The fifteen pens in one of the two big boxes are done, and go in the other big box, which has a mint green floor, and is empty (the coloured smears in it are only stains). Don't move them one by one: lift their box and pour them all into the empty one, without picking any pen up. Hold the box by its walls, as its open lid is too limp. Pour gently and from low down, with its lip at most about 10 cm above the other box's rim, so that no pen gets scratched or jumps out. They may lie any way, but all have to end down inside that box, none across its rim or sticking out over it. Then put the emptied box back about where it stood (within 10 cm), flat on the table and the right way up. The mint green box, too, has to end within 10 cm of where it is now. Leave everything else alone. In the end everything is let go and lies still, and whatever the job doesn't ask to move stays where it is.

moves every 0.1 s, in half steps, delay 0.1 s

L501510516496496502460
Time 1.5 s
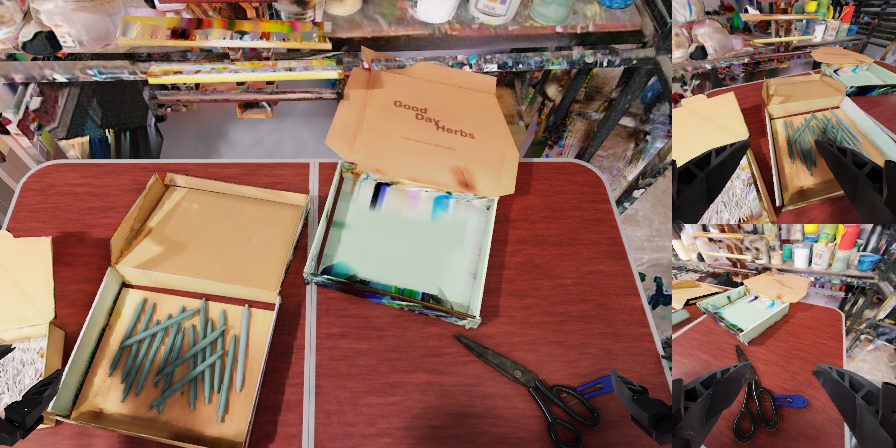C561 R604670293470559575593501536079e574645185 L400669292530558576593500464079e428642180

L500520534492492502460
L507536568488488503460
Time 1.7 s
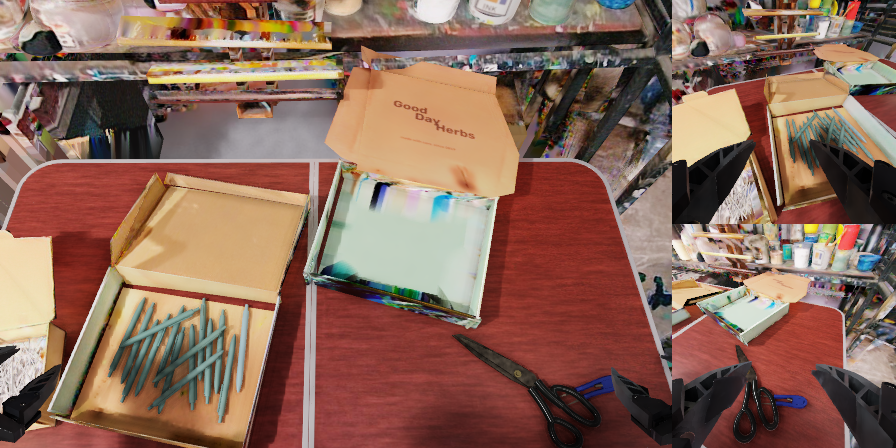C561 R604670293470559575593501536079e574645185 L400671294527560575594499466057e427643181

L508550590482482505479
L515556601480482505491
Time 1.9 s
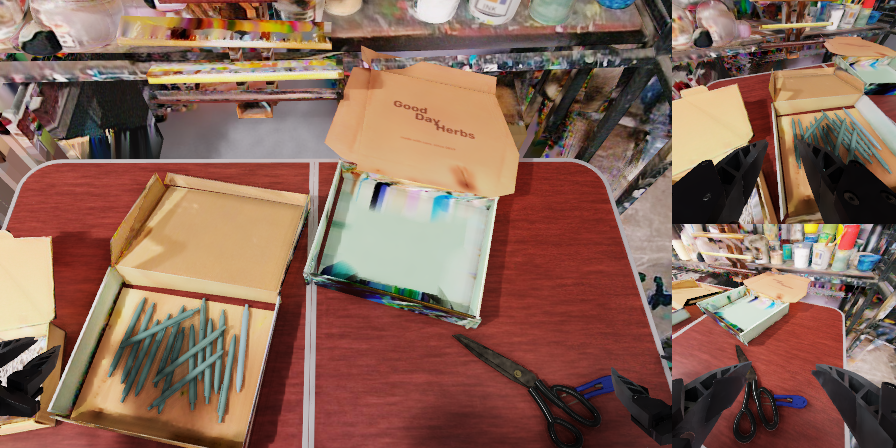C561 R604670293470559575593501536079e574645185 L399675301521565573596500473031e424645186

L515556603480482505500
L514540583486486503500
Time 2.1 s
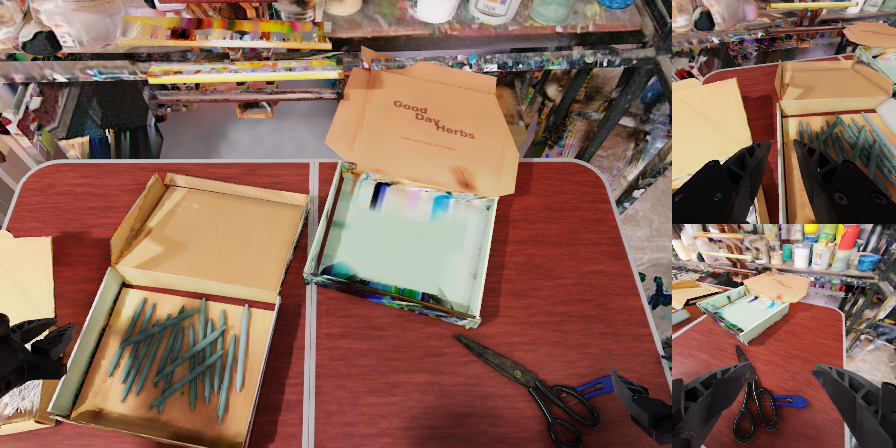C561 R604670293470559575593501536079e574645185 L400683313512573567598500482026e421650196

L513526561492492502500
L505514528
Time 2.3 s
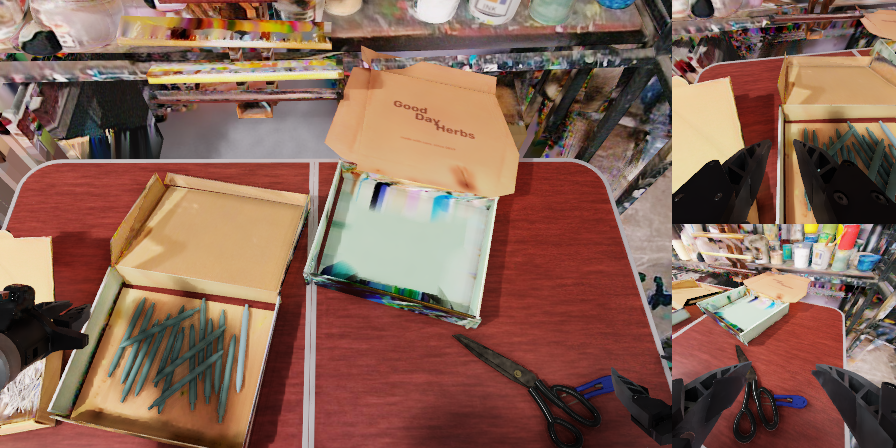C561 R604670293470559575593501536079e574645185 L401685318510575566599500485026e420652201

L504504510
hold
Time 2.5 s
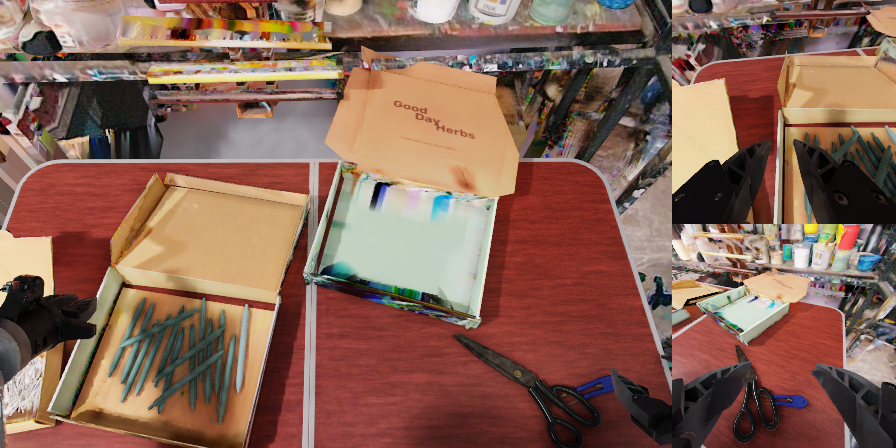C561 R604670293470559575593501536079e574645185 L402686320510575565599500486026e419653204

hold
L498510500
L498522500
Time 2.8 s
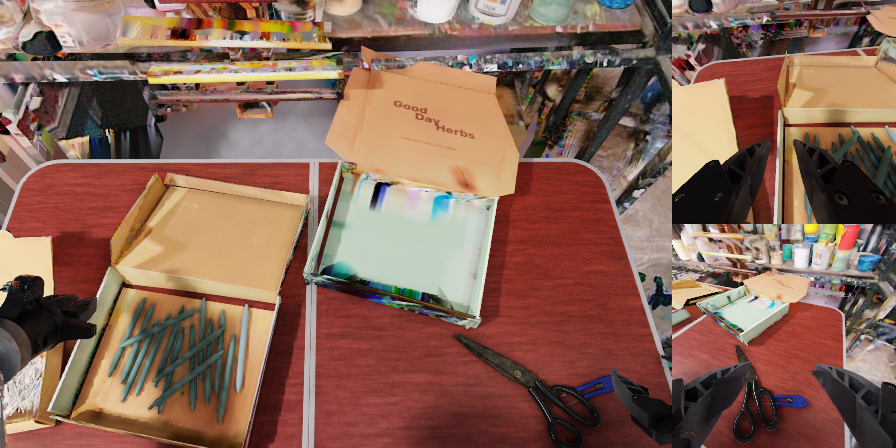C561 R604670293470559575593501536079e574645185 L402687320509575565599500486026e420653204

L500544498
L502560496
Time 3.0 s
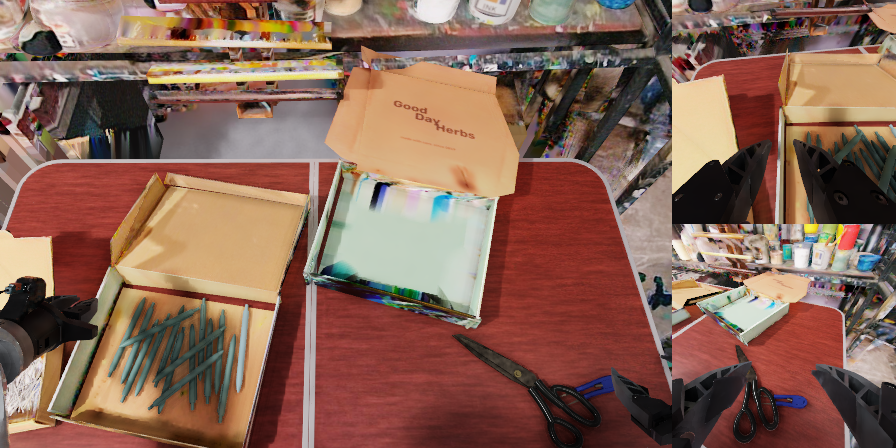C561 R604670293470559575593501536079e574645185 L401689320509575565599501486026e420653204

L502568494
L502570494
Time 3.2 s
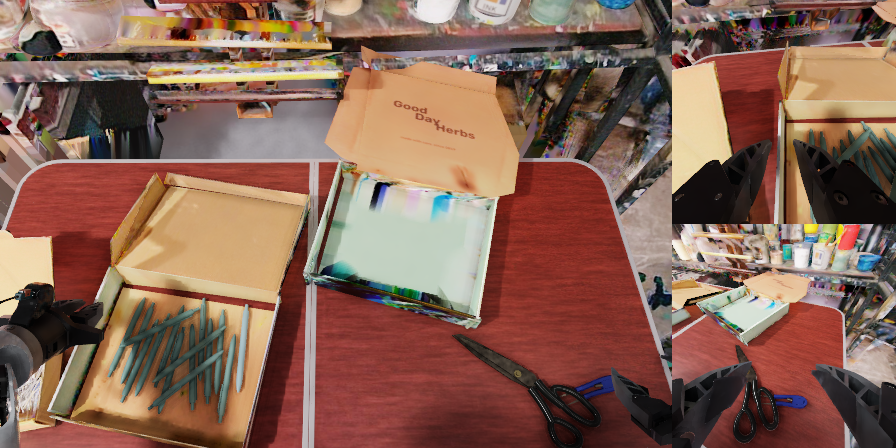C561 R604670293470559575593501536079e574645185 L401696320509575566599501485026e423654203

L502556496
L502540496
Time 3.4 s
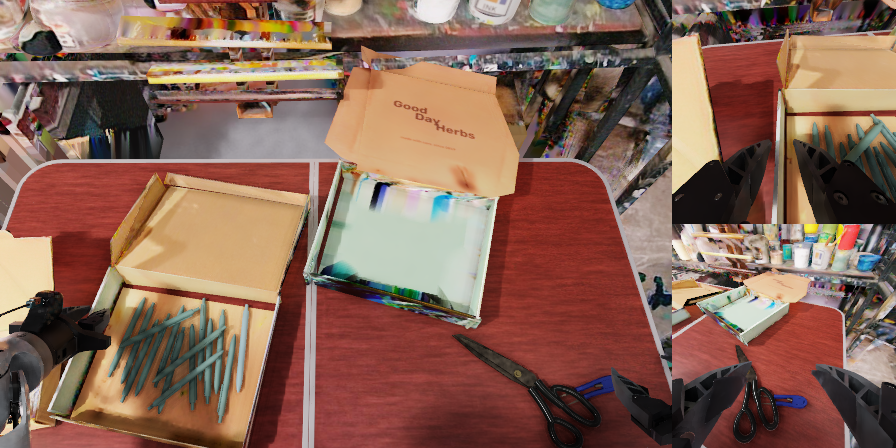C561 R604670293470559575593501536079e574645185 L401701320509575565599501486026e424655203

L500518500
L500506500
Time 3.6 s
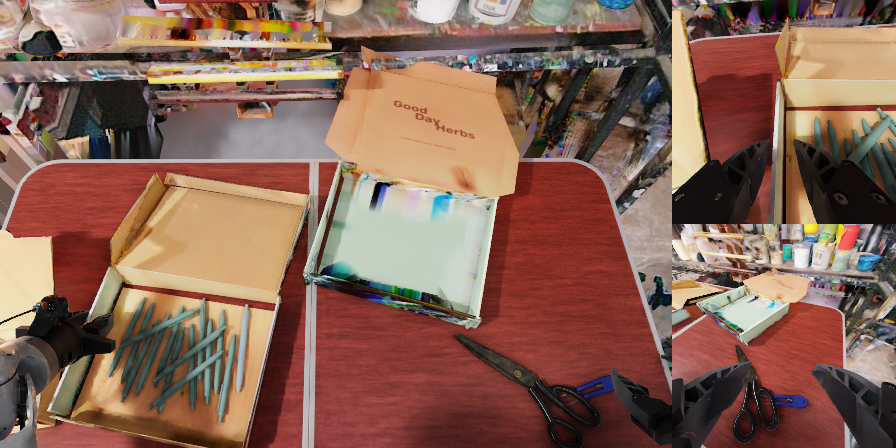C561 R604670293470559575593501536079e574645185 L401705319509576565599500486026e425655203

hold
hold
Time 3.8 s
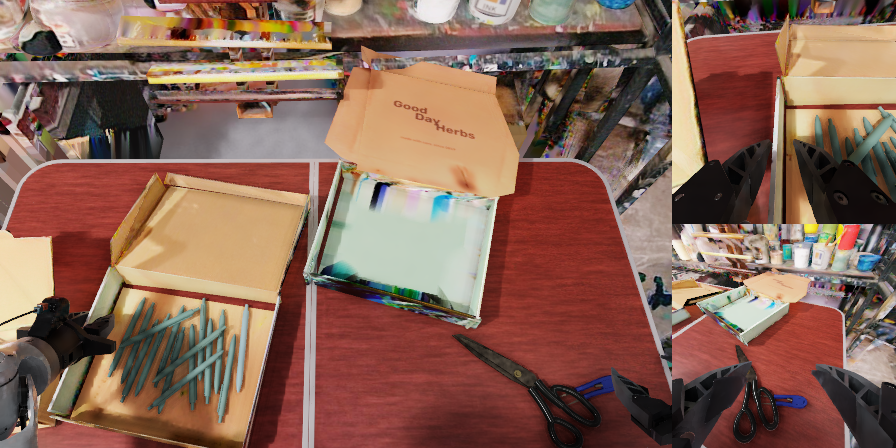C561 R604670293470559575593501536079e574645185 L401705319509575565599500486026e425655203

L500500502500500500473
L500500502500500500474
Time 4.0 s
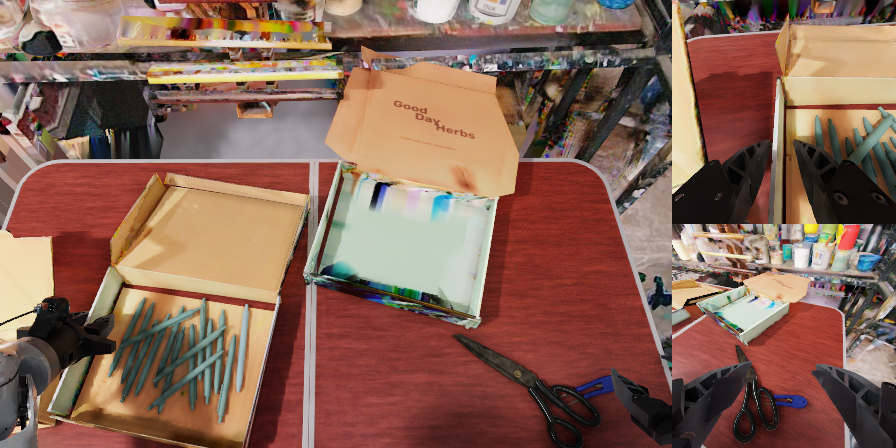C561 R604670293470559575593501536079e574645185 L401705320509575565599500486014e425655204

L500500500500500500486
hold
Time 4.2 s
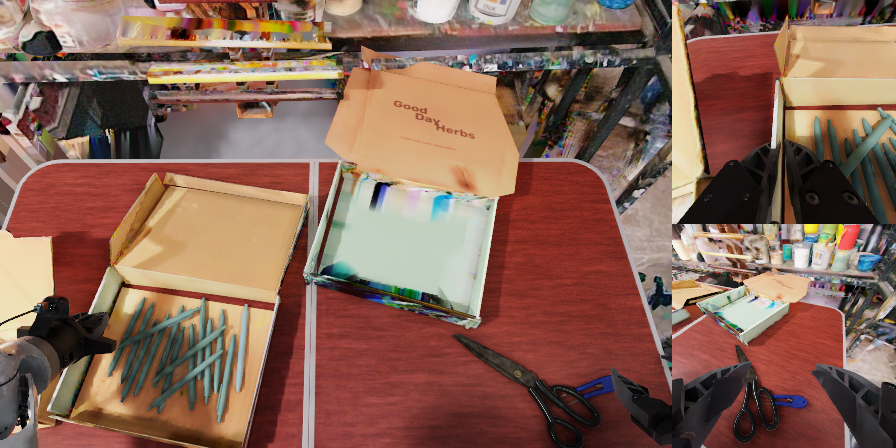C561 R604670293470559575593501536079e574645185 L401705320509575565599500486004e425655204

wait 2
L500490500
L500480500
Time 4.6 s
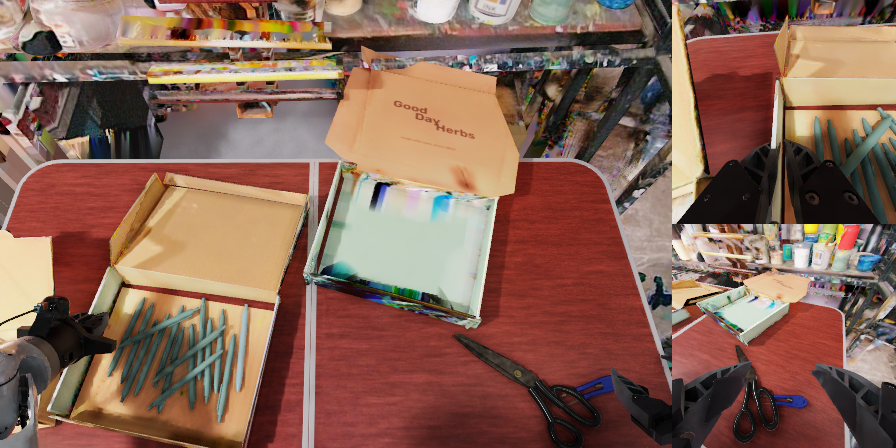C561 R604670293470559575593501536079e574645185 L401705320509576565599500486004e425655204

L500452500
L500428500
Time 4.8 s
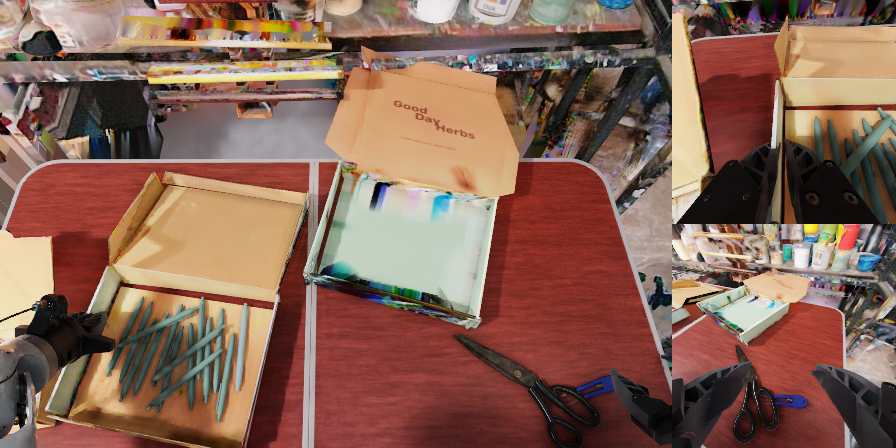C561 R604670293470559575593501536079e574645185 L401702319509576564599500486004e424655204

L502416502
L502418502
